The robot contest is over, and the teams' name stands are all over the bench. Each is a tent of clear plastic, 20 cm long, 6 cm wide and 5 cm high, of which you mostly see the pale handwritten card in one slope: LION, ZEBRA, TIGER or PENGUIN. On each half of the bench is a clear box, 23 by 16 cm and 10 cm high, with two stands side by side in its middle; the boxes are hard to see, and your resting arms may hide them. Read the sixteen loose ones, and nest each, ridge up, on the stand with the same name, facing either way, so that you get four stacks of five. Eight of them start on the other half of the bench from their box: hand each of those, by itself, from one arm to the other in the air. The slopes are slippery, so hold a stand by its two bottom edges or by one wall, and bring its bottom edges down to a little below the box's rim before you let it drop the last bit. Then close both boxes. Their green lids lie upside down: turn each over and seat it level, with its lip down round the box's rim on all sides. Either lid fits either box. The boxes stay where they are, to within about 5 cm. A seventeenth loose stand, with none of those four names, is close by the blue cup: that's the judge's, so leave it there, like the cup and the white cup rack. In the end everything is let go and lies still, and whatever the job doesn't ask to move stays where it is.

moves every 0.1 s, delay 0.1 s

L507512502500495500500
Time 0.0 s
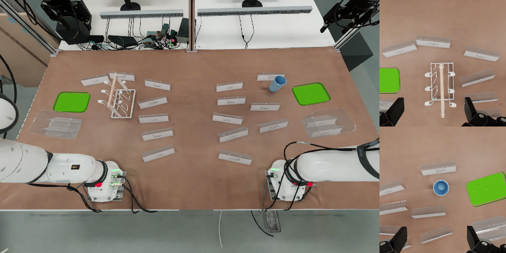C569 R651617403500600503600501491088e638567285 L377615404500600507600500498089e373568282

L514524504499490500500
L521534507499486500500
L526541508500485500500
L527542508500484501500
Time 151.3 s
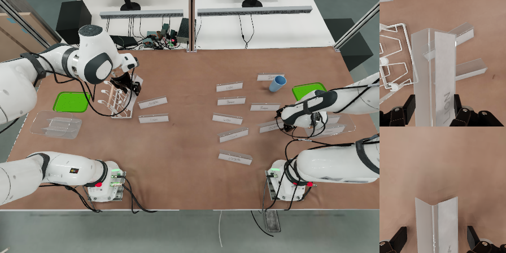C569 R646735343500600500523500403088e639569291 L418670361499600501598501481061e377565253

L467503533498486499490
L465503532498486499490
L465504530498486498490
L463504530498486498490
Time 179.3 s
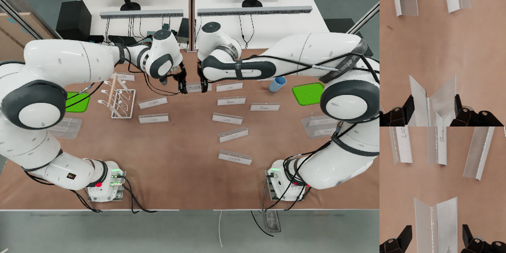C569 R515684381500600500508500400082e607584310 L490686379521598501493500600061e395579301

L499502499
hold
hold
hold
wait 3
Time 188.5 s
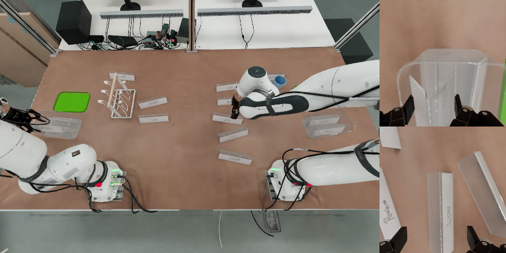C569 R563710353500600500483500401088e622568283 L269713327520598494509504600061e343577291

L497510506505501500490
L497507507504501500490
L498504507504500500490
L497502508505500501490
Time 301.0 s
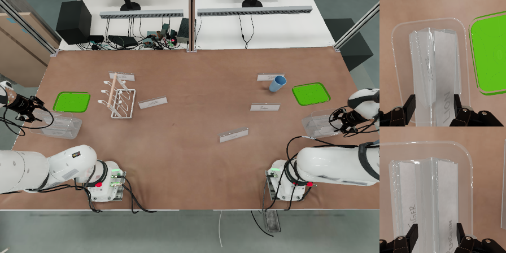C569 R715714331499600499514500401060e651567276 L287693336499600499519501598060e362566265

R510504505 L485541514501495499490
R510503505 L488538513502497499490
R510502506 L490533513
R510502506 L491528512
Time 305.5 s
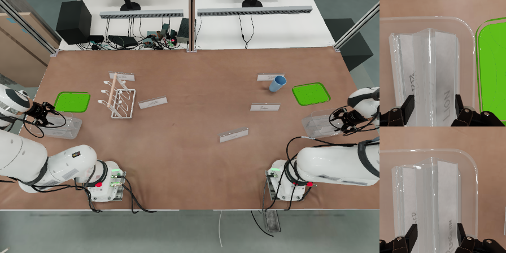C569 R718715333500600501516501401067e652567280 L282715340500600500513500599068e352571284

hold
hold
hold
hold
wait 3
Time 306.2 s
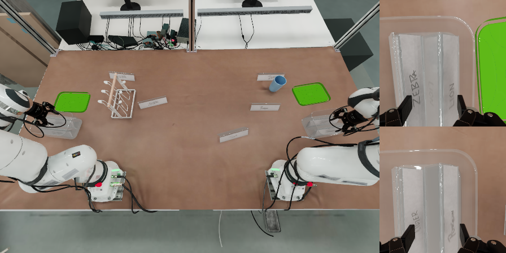C569 R718715333499600501516501401069e652567280 L282715340501600500513500599070e352571284

hold
hold
hold
R500491500 L499486500
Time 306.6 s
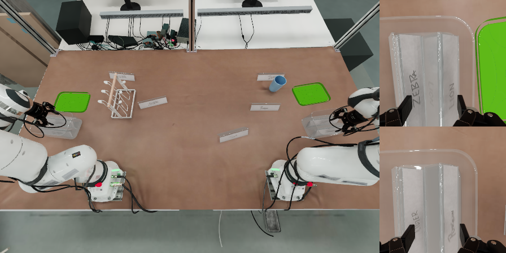C569 R718715333499600501516501401069e652567279 L282715340500600500513500599070e352571283

R500482500 L500471501
R500470502500495500500 L509461503500499499500
R501460503499490499500 L520456505500498498500
R500457506500483499500 L526455506500497498500
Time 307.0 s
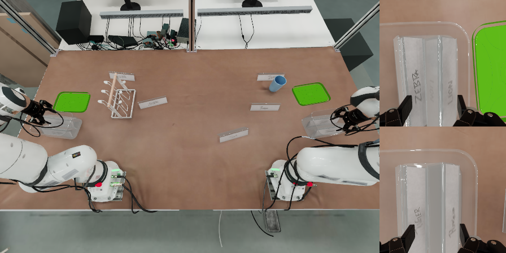C569 R717711333498600501518501402069e651567276 L283708341498600500513500599070e355569279

R499458509500479498500 L530457506499497498500
R495466513500475498500 L532460505499497498500
R492473515499472498500 L532461506499497499500
R487484520498471498500 L532462506
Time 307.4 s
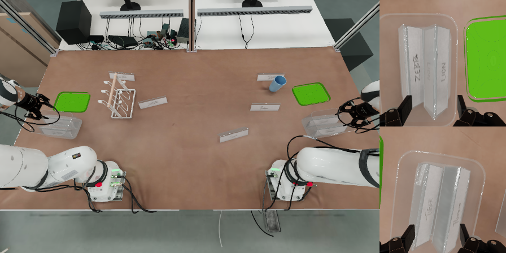C569 R715699337498600502537503407069e649565266 L290696343499600501509500600070e361566269

R484491525497471498500 L532462506499498499500
R481496528497471497500 L533463506499497499500
R480499530497471497500 L533463507499497499500
R480500529497471497500 L535465508499497499500
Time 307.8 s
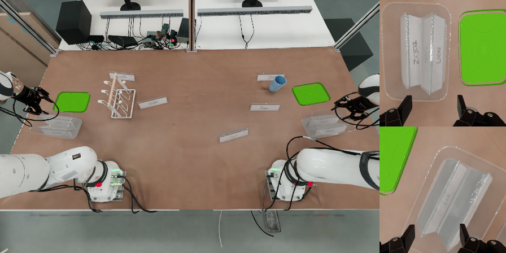C569 R708696344498600503560504420069e647565265 L299685346499600501506499600070e366565260

R481501528497471498500 L536467508
R481502527497471498500 L539471509499497500500
R481503527497471498500 L540473510499497500500
R479504527497472498500 L543477510498497500500
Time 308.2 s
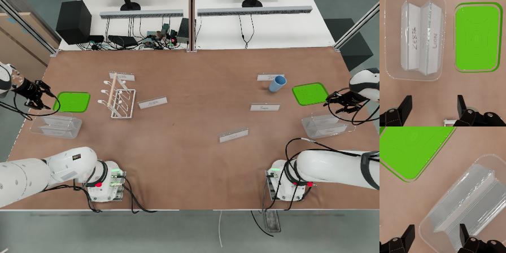C569 R700695352498600503580503440069e647565266 L309675349500600501503499600070e370565253

R478505527497472498500 L544480510498497499500
R477506527497472498500 L546484511499497499500
R477507527497472498500 L547487512499497498500
R477507526497472498500 L550491513499497498500
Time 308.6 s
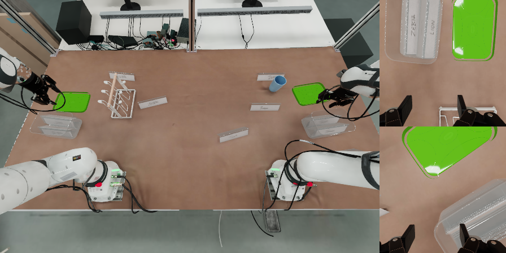C569 R691694359498600503593502465069e646565267 L321670352498600500500500600070e373566249

R476508526497472498500 L552493513499497497500
R475508525497472499500 L554495514500497496500
R474508524497472499500 L554497514500497496500
R473508523497472499500 L554497513500497496500
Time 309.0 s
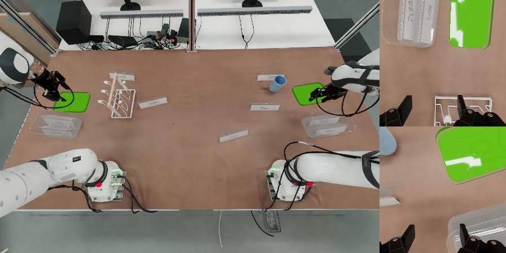C569 R682694364499600502600502492069e645565269 L334669356497600500497500600070e375566248

R473508522498472498500 L554498513500497496500
R471508521498473498500 L554498514499497496500
R471508520498473498500 L554498514499497496500
R470508520498472499500 L555498515499497496500
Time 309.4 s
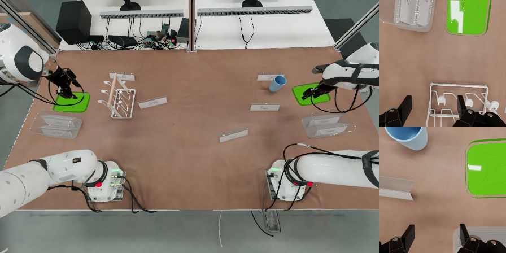C569 R672694369499600502598501519069e644565271 L348668360496600501494499600070e376566247

R469508519498472499500 L555498516499497496500
R468509518498472498500 L555498517499497496500
R467509517498472498500 L555497519499497495500
R466509516498472498500 L555498521499497495500
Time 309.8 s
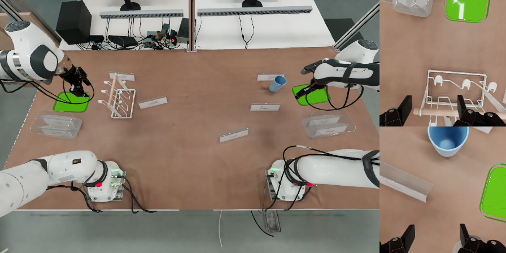C569 R662693372498600502589501545069e643565271 L362668363496600501492499600070e377566248

R466509515498472498500 L555499523499497495500
R465509513498473498500 L555503524498497495500
R465509512498473499500 L556506525498497495500
R464509511498472499500 L557510526498497495500
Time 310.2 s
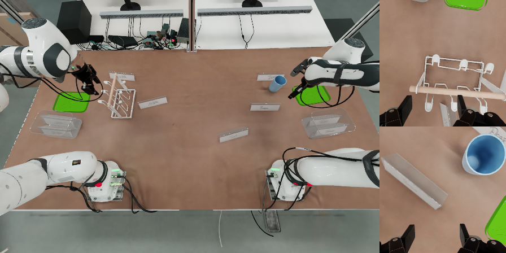C569 R651693374499600501574500568069e642565272 L375668366495600502488498599070e378566249

R463510509498472499500 L557513526498496494500
R464512508498472498500 L557517525498496494500
R464515507498472498500 L556519525497497494500
R468520506498472499500 L556522524497497494500
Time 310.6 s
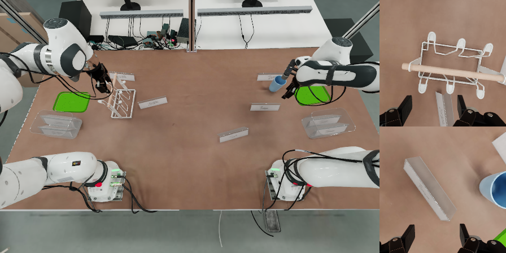C569 R640693375499600501552500585069e641565273 L387671370495600502485497599070e379565255

R471525506499472499500 L555524523497497494500
R476531506499473499500 L554527523497497494500
R479537505500473499500 L552530522497497495500
R484539503500475499500 L549533521497497495500
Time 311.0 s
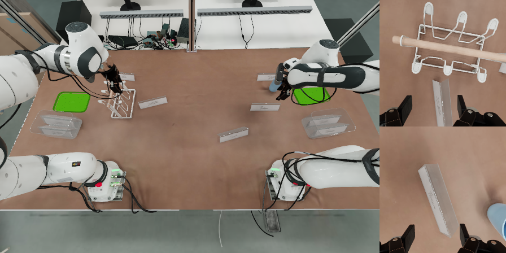C569 R631697375499600500527500596069e639565276 L400677374497600502482497598070e379565263

R488540503500477499500 L547535520497497496500
R492535503500481499500 L543537520497497497500
R494531503500485499500 L541539520497497498500
R495523504500490499500 L540541519497497497500
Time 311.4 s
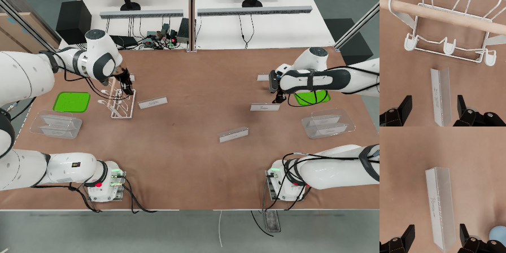C569 R628705375499600500507500600069e636566281 L411687377498600502478497598070e379566273

R496517504500494499500 L539542519498498497500
R497513504500496499500 L530532516498499497500
R497511504500497499500 L528529515497499497500
R497510504500497499500 L526526514497498498500
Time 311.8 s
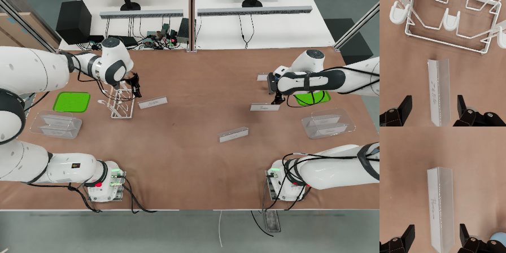C569 R627707375499600500502500600069e635567283 L418697380498600502476498597070e380569284

R497510504 L526525514498498498500
R498510504 L523520512498498498500
R500508503 L522519511498499497500
R502505503 L519517511498499497500
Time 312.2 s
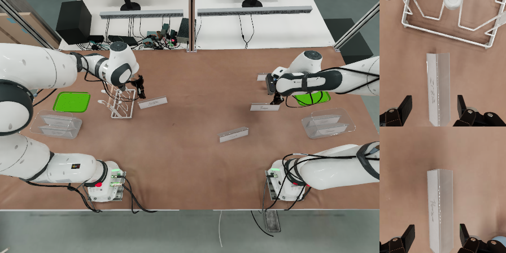C569 R626709375499600500500500600069e634567284 L423703381498600502475498597070e380571290

R502501503 L518516512498499498500
R502498503 L517516511498499498500
R500497502 L516515511498499498500
R500497501 L516515511498499498500
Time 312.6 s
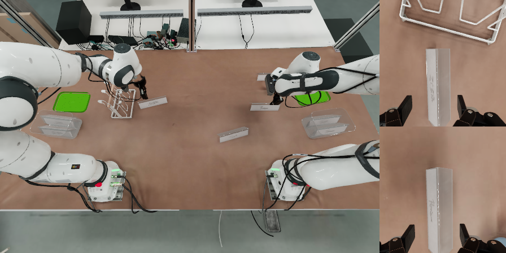C569 R627711376500600500499500600069e634567286 L425706382498600502474498597070e380572293

R499498499 L514515511498499498500
R499499498 L514515511498499498500
R500499498 L512512510498499498500
R500499498 L511510509498499498500
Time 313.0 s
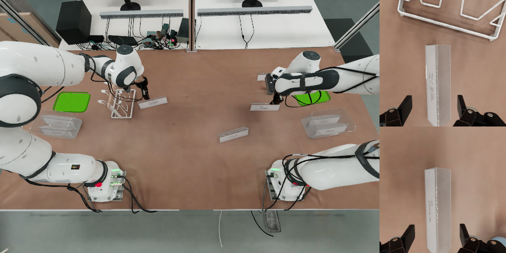C569 R627710376500600500499500600069e634567286 L427708382498600501474498596070e381573296

R500499498 L510508509
R500499498 L509507509
R500499498 L508507508
L508507508
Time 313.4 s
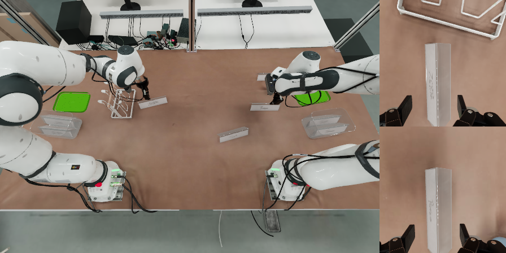C569 R627710376500600500499500600069e634567286 L428709383499600501473498596070e381574297

L507507507
L506506505
L504503503
hold
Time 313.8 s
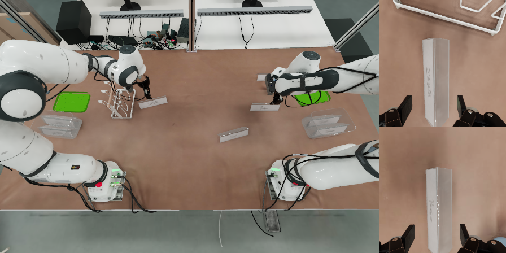C569 R627710376500600500499500600069e634567286 L429711385500600500473500596070e381575300

L500498499
L498496497
L498496497
L498497497
L497497497
L497497497
L498496497
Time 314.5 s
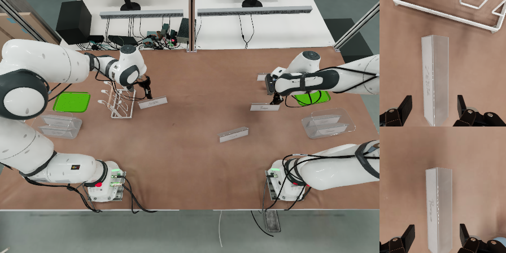C569 R627710376500600500499500600069e634567286 L430711385501600500473501596070e381576301

L498497497
L499498498
L499499497
L499501497
